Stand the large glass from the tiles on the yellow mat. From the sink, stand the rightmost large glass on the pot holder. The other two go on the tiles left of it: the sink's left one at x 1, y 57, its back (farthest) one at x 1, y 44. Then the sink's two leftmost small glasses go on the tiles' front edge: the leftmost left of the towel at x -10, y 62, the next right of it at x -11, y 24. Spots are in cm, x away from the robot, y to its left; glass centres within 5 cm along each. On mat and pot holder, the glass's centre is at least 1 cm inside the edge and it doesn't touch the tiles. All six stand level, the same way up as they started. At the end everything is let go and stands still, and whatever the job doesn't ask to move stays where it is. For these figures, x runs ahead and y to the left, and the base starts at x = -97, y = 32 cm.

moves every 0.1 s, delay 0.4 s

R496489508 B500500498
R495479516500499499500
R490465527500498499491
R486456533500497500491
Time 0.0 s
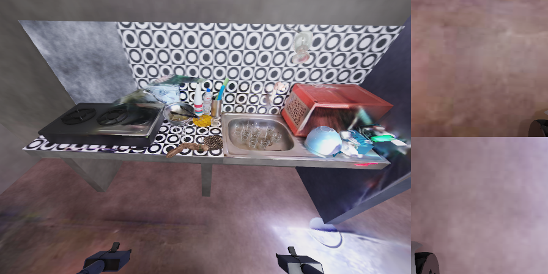C543 R605738280499592540600502497082e609640170 L393735285500591542600500500082e388639172 E500542

R484451537501497500488
R483449539501497499491
R483449540501497499489
R483449540500497500492
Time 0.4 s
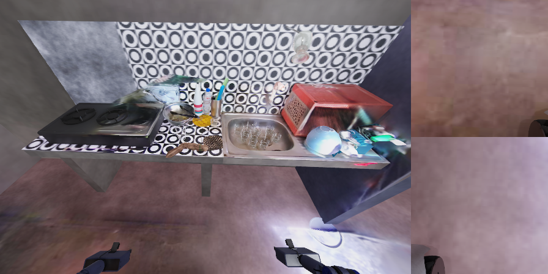C543 R600724290498592539600502501075e607642175 L393735285500591542600500500082e388639172 E500542

R483449539500497500489
R483447540501497499492
R482448539501498499489
R482448540501498500492
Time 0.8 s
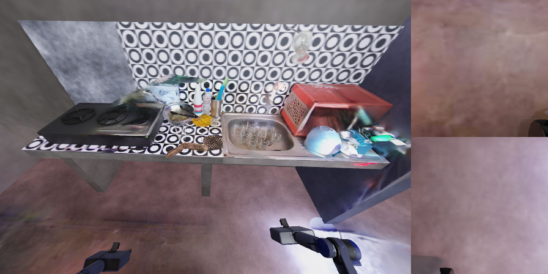C543 R591703305496592539600502506062e604645191 L393735285500591542600500500082e388639172 E500542

R482448540500497500489
R482448540500497499492
R482448540501497499495
R482447540501497500500
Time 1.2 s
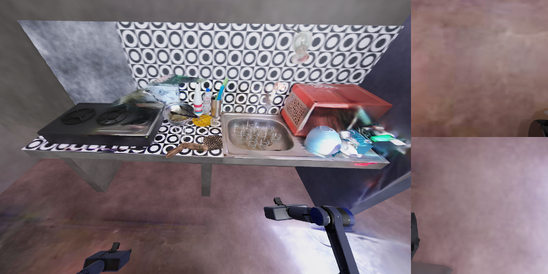C543 R583681322495591540599501510049e599646213 L393735285500591542600500500082e388639172 E500542

R481448540500497500500
R481448540501497500500
R482447540501497500500
R482447539500497500500
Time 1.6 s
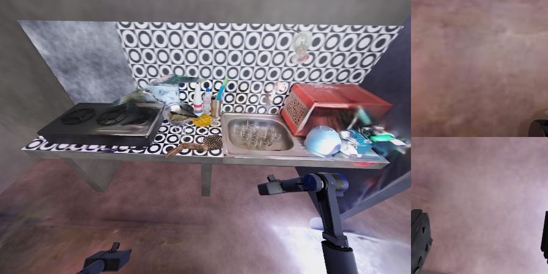C543 R574659338493591540599501515041e594641238 L393735285500591542600500500082e388639172 E500542

R482449538500498500500
R483451537501498500500
R487462529
R491472521500499500500
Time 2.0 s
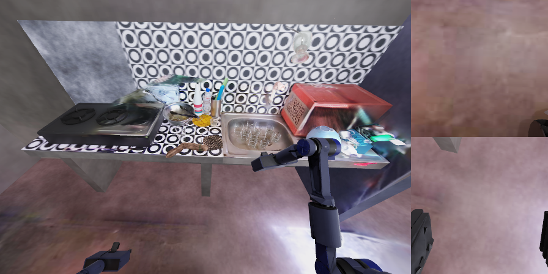C543 R565637354491591540598501521041e587628260 L393735285500591542600500500082e388639172 E500542

R497487511
R501496504
R503501501
R503501501
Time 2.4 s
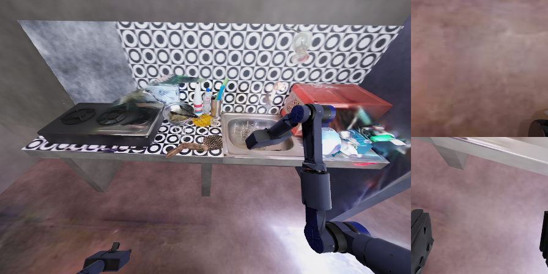C543 R559621366490591540597501524041e583616275 L393735285500591542600500500082e388639172 E500542

R503501501
R502501500
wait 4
B504499505
B509498511
B513498516
B516497519
B517497521
B517496521
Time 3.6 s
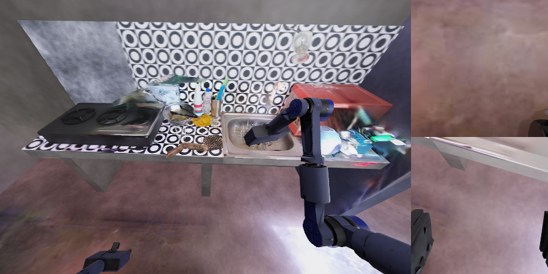C543 R558619367490591540597501524041e582613278 L393735286500591542600500500082e388639172 E500542

B517496521
B517496521
B517496521
B518496521
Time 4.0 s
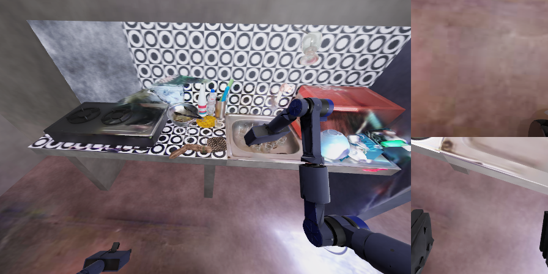C542 R556616370489591540597501525041e581610280 L392732286499591542600500501082e389637173 E500542

B518496522
B518496522
B517496522
B517496522
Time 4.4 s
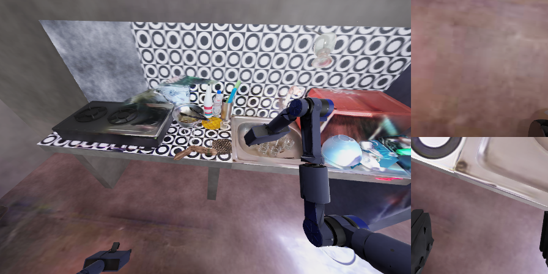C542 R554617371489591540597501525041e579611282 L390733288499591542600500501082e386637175 E500542

B517496521
B517496521
B517496521
B517496521
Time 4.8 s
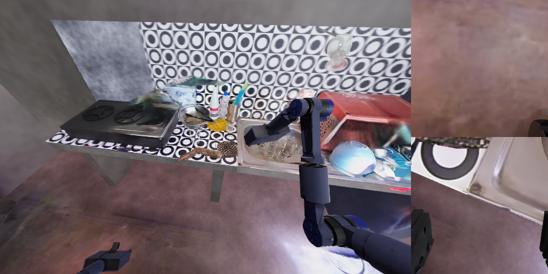C542 R557617370489591540597501526041e583611281 L393733286499591542600500502082e391638173 E500542

B517496521
B517496522
B517496522
B517496522
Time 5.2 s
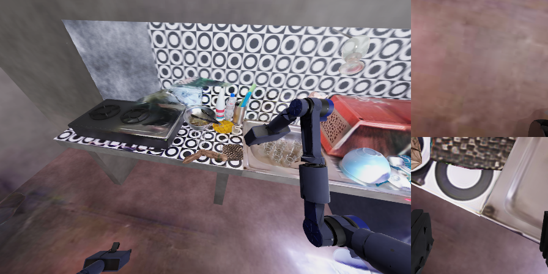C543 R554618367489591540597501525041e579612277 L390733284499591542600500501082e386638171 E500542

B517496521
B517496521
B517496521
B517496521
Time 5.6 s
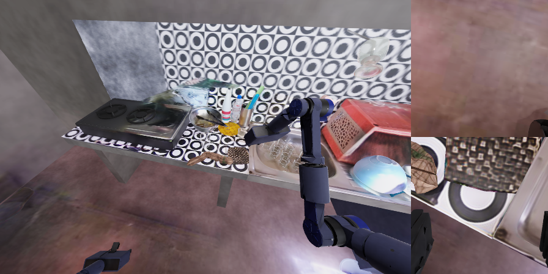C543 R558620364489591540597501525041e584614274 L395736280499591542600500502082e391641167 E500542

B517497522
B517497522
B517497522
B517497521
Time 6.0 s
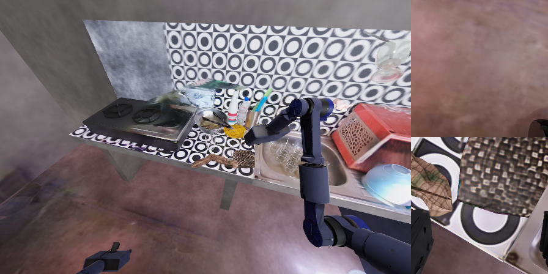C542 R557619372489591540597501525041e583612283 L394734288499591542600500502082e391639175 E500542

B518498521
B518498521
B518498521
B518498522
